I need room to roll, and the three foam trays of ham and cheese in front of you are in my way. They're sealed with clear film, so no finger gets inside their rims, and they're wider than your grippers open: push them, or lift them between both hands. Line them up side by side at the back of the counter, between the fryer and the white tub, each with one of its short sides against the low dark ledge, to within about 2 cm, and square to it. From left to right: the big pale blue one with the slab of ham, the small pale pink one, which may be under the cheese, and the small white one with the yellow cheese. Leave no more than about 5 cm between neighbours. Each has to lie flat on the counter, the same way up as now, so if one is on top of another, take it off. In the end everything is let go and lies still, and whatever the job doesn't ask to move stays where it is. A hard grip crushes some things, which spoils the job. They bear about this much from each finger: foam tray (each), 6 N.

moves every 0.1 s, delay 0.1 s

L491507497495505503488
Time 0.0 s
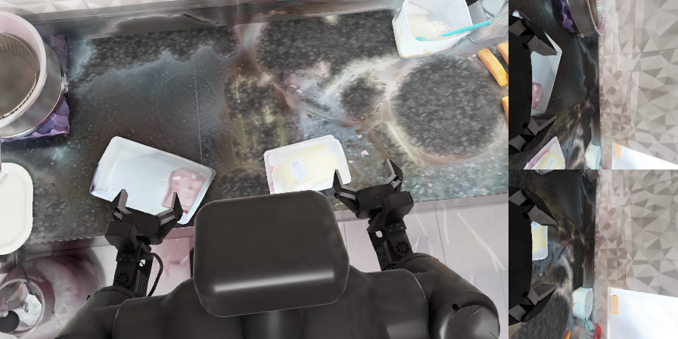C579 R557707296479526594598501521107e579665163 L444712283507530595600497493107e439664149

L482514493490510506488
L476515492488512508479e449486506
L475515492488513508485e448485508
L477515492488514509479
L476516492489513508486
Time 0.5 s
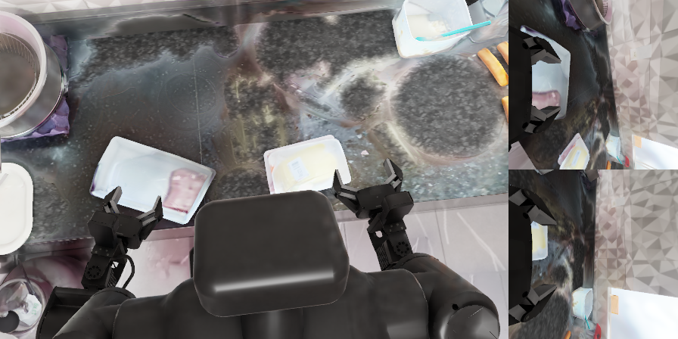C579 R557707296479526594598501521107e579665163 L436719279521548586597503475083e423660152

L475516492489512508479
L474517492488512508486
L476516492488513508479
L475516493488512508485
L475517492488512508479
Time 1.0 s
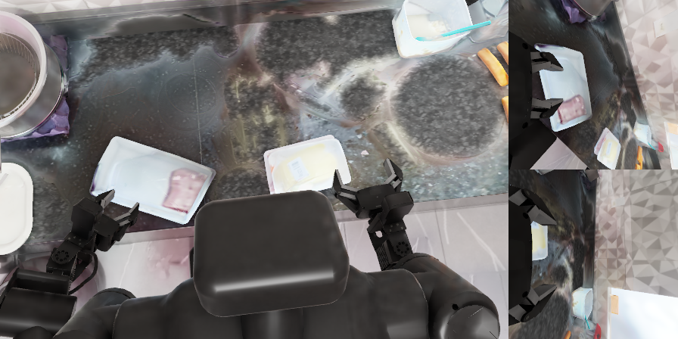C579 R557707296479526594598501521107e579665163 L424727275531567567588508452054e407656159

L475516492488513508486
L475517492488512508479
L475516493488512508485
L478515493489512507479
L481513494491510506486
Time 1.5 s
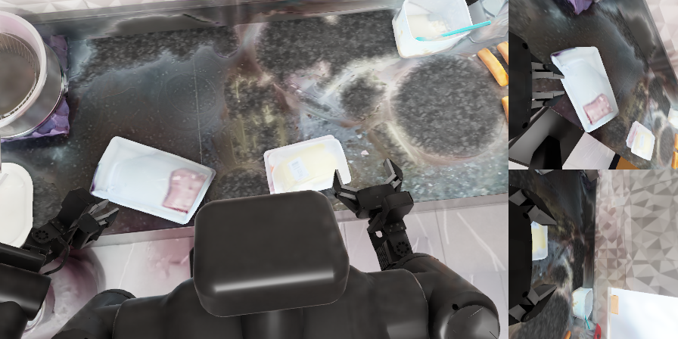C579 R557707296479526594598501521107e579665163 L412736271533584544574506433024e393651170

L485511494492507504491
L491506497495504502500
L492505498496503503487
L492506496496504503488
L492505496496504502495
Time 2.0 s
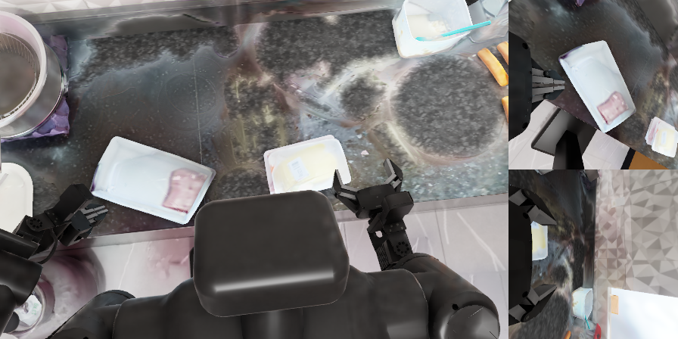C579 R557707296479526594598501521107e579665163 L406740269532590531566503425003e386648177

L493505497497503502500
L493504498497503502500
L494504497497504502500
L494504498497504502500
L496503498498502501500
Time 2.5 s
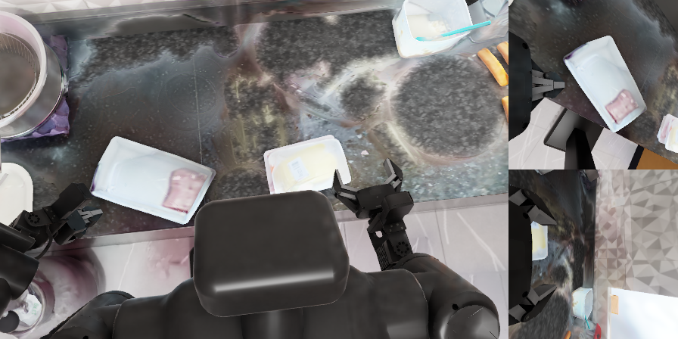C579 R557707296479526594598501521107e579665163 L403742268530592524561501421000e384647181

L498502500
hold
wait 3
L501513504
L503526508
L506521513
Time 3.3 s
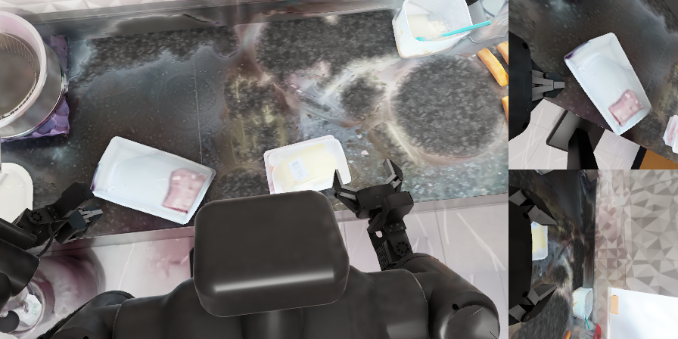C579 R557707296479526594598501521107e579665163 L402746268530593523561500420000e382647185

L507512518
L505504525
L503500528500498500500
L504498534501497500500
L506498538501497500500
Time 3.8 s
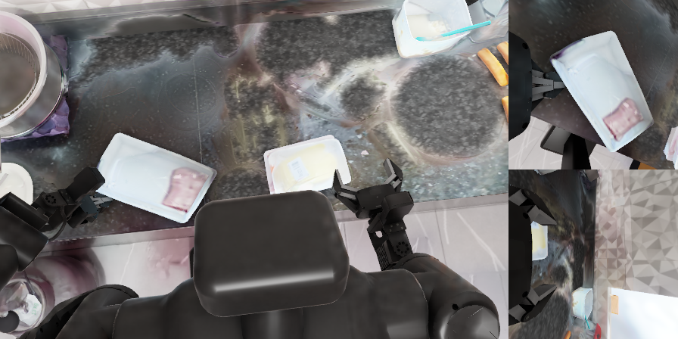C579 R557707296479526594598501521107e579665163 L406751278530592523562499422000e377647200

L504498528
L504497528501499502500
L509498532500496501500
L503498528499500503500
L509503524499500501500
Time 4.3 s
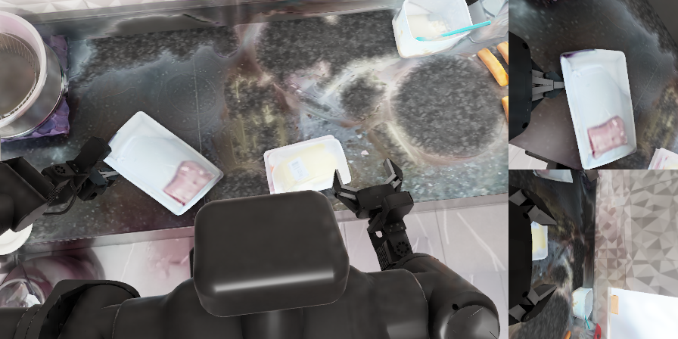C579 R557707296479526594598501521107e579665163 L409750295529592527568500426000e374634228

L510504526499497500500
L510502525
L513502524500498500500
L517502527500496500500
L515500523
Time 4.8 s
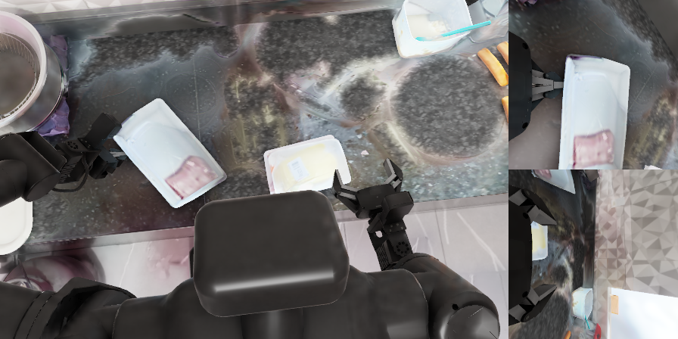C579 R557707296479526594598501521107e579665163 L414751308527592528572500430000e378631245

L516501518500499500500
L518502518500497500500
L519500517500498500500
L516501512499498500500
L505496504
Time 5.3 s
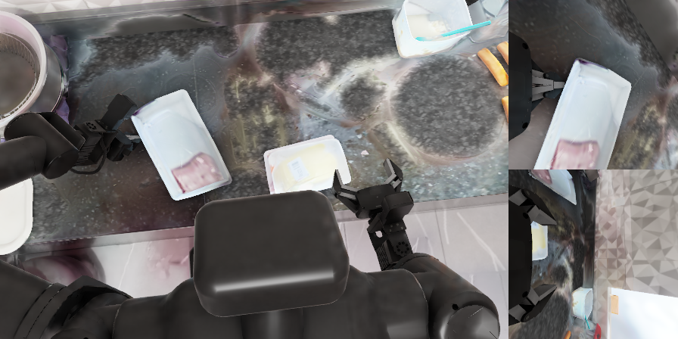C579 R557707296479526594598501521107e579665163 L423750318526592530575500434000e383631255

L495491497
L491477495
L492465497
L497474502
L499489504
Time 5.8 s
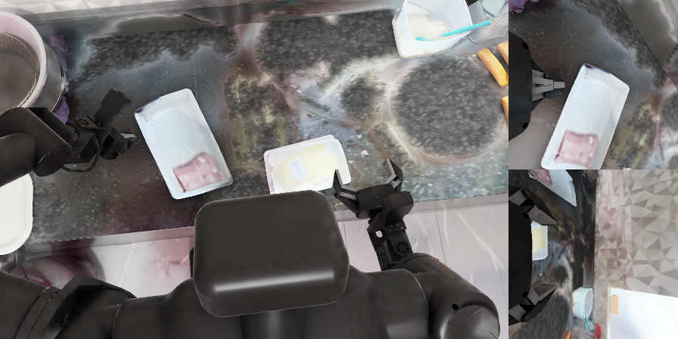C579 R557707296479526594598501521107e580665163 L421742317525592529575500434000e381628251

hold
hold
hold
R500507496494497497487 L512500490500494500514
R500514491489494494487 L523501481500488500513
R500509492491494495490e536487507 L523500482500491499511
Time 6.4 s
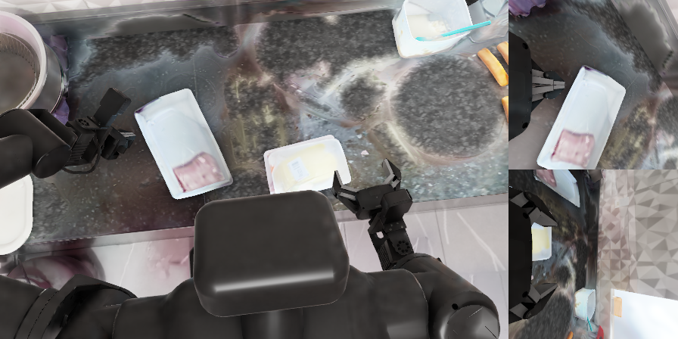C579 R557710295478532592597500524100e582665163 L423741316523592532580501440006e380627249

R500510492491494495484e543487511 L522502481500491499515
R498514490488492493486 L526502478500487499513
R499510492491494494490 L524502480499491498509
R500508493492494494484 L523502481499491499516
R500514490488493493486e525498514 L525501480500487500514
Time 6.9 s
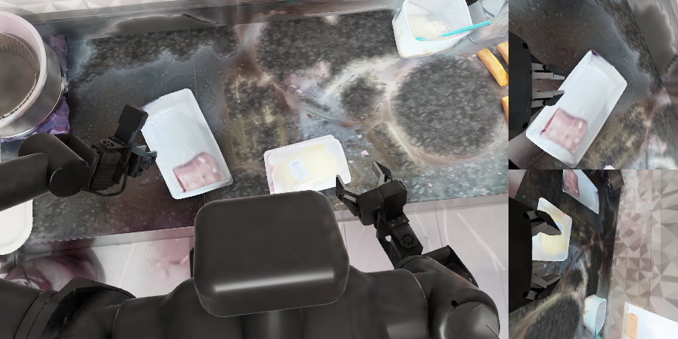C579 R557716290473550582594495534078e596661167 L434741307517592536590501456027e379630247

R500509493491495495490e522499513 L524503480500491499509
R499507495492494495484 L524503479499491498515
R500512492489493494486 L526503477499487499514
R500507496492494495491 L523503479499491499510
R500507496492494495485 L525504477499491499516
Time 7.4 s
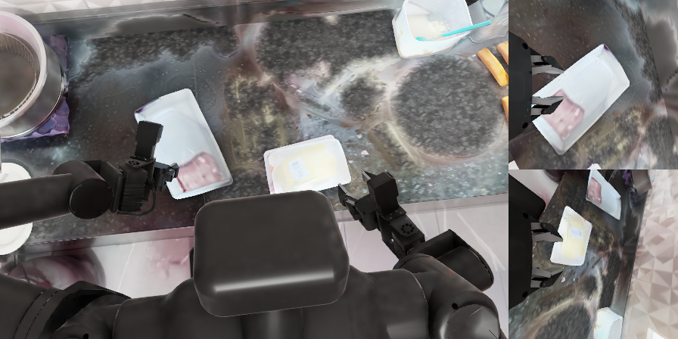C579 R558723285471569567589494545054e605662174 L445741298509591540597501477049e380635249

R499512493489493493486 L527503477500487499514
R499507497493495495491 L525504477498492498509
R499506498494494495484e514515526 L524504476498491499515
R499513492489493494486e516520535 L526502477500487500513
R500508497492494495491 L526504476498492498509
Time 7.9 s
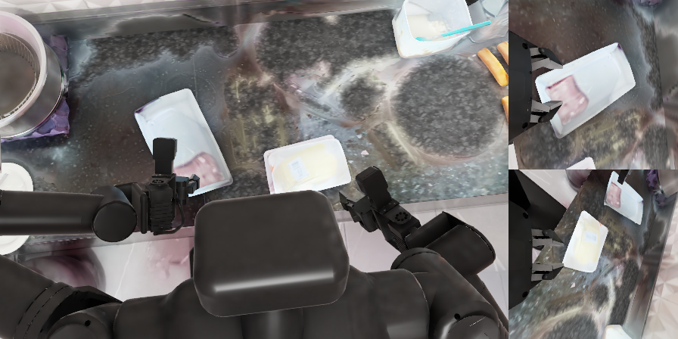C579 R558730280473583549583495555032e611670185 L455741290500591542600502498070e384644255

R500506500493495495484 L524506477498492498516
R500510495492495495486 L522504481499490500514
R499507500494495496491e505517531 L524505478498492499510
R499506499495496497500e506510525 L517503485499495498500
R502504501496497497486 L512507488499495499513
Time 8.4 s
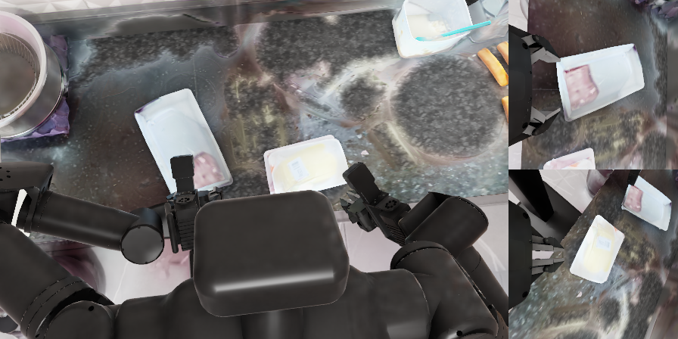C579 R557735276476591533578498563014e614679199 L465743281494591541599501514089e393657262

R501505498495497497486 L509508491499494500513e516515510
R501505500496498497494 L509509491499496499510e516513510
R504505502498498497500 L507508493499497500500
R502504500498498498500 L505507494499497500500
R500504498497498498500e510495519 L506506495500497500500
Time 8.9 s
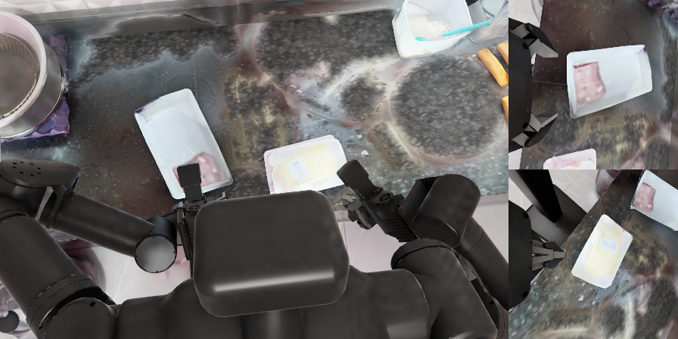C579 R558737275479594526575499566000e618679210 L469746277491591540598500522102e399664265

R501504499497498498500e510495521 L505506495500496500500
R502504500497498498500 L506506495500496500500
R501502500 L504504496e510504506
Re507493509 L502502497e506499506
Re507492507
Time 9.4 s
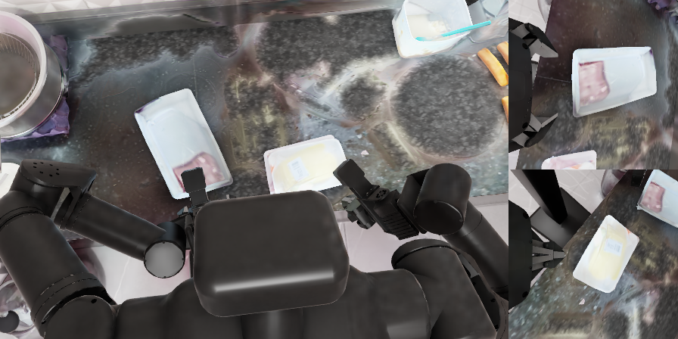C579 R558739275480596521573500568000e621678216 L471748275489591540596500527102e403668266

R502502498
R500502498
hold
hold
hold
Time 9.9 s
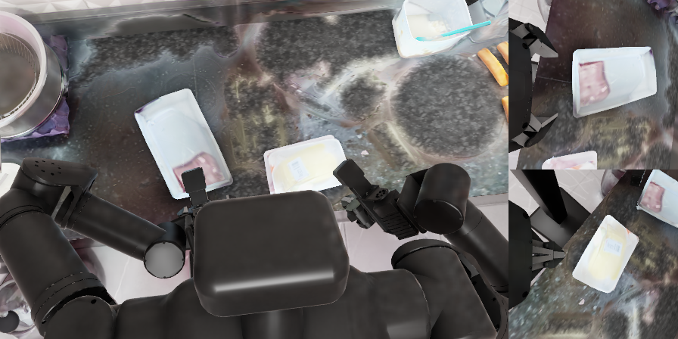C579 R558739275480596521573500568000e622677217 L471748275489591540596500527102e403668267

hold
hold
hold
R500513504 L499509503
R499526507 L498518506
R497529507 L495521507
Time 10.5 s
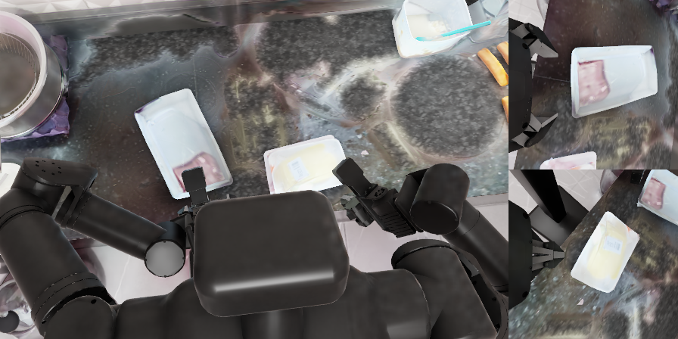C579 R558743276480596522573500568000e623676218 L471750277489591540596500527102e404668267

R496526509e506495523 L495519506
R496514516e505497529 L494511509
R499505521 L493505511e499491506
R498500530501496499500 L491501515500501500500e497486507
R497499534501494500500e500498538 L490499517501502500500
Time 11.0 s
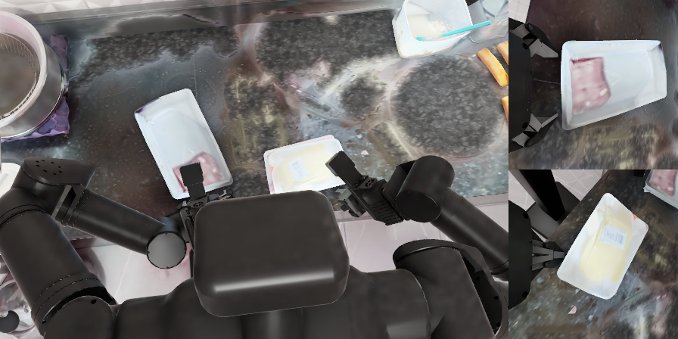C579 R556752282481596520572501569000e624675228 L468757281490592539596500527102e403667267

R496497540501493500500e500495542 L486499517501503501500
R496497542501493499500 L484500517500504501500
R495496532502495500500 L488499514
R491496530502495501500e495497527 L487498517501503501500
R488498533501493500500e492497533 L486499518501505500500
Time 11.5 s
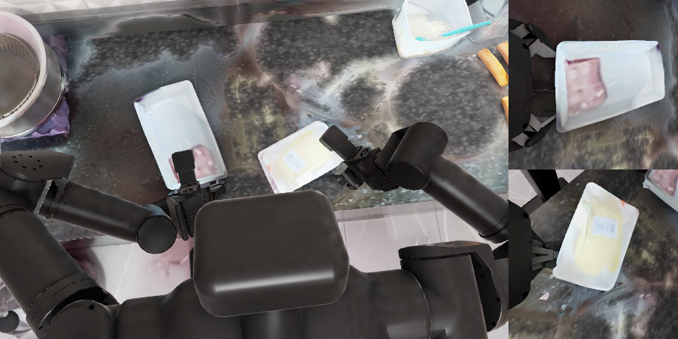C579 R554752297478596517564501577000e622676244 L463757288492592539598500521102e399659268

R492497530502495500500 L486498517501503501500
R488496530502495501500 L487499517501503501500
R485498531501494500500 L487499520501505500500
R486496527502496500500 L487499517
R484496526501495501500e489494527 L487498518501503501500
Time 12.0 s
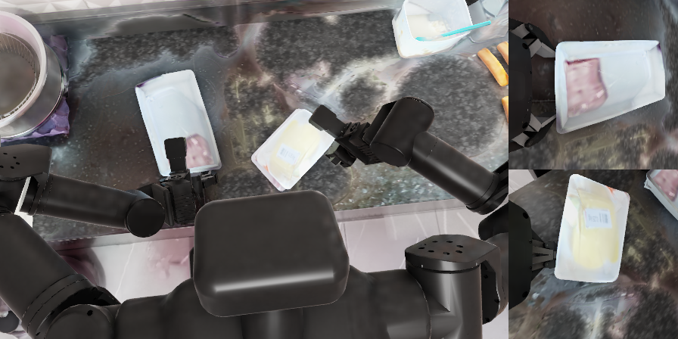C579 R550752311477596515556500583000e617675257 L458756296495591540599499513102e395653267

R481498529501493501500e486492532 L487500519500505500500
R485496526502495500500 L487499518
R481496523501495500500 L487498518501503501500
R475497524500493500500 L488499519500505501500
R477496520501495501500 L489498518
